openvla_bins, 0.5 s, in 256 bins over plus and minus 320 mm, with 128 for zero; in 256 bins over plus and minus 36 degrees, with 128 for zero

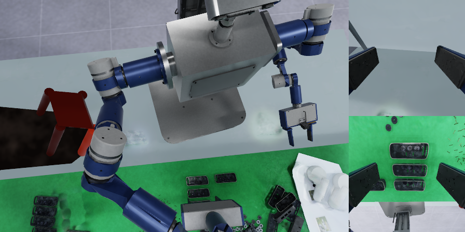R 96 290 649, 0 19 98, -100 9 -2, 86. L 613 120 940, 24 95 21, -97 25 -3, 86. Base. Camera 773, 0 -20 -98

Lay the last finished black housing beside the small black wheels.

127 123 122 125 127 128 255 128 128 128 128 128 128 255 128 128 128
